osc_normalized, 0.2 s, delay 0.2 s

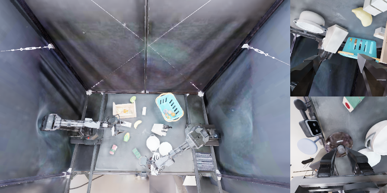R -240 -82 52, 2 7 -100, 99 -16 0, 27. L 27 165 160, 6 -89 -45, 95 19 -23, 64. Camera -231 10 1258, 44 -1 -90, 1 -100 1

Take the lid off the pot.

[0.001, -0.003, -0.003, 0.000, 0.000, 0.000, 1.00, 0.000, 0.000, 0.000, 0.000, 0.000, 0.000, -1.00]
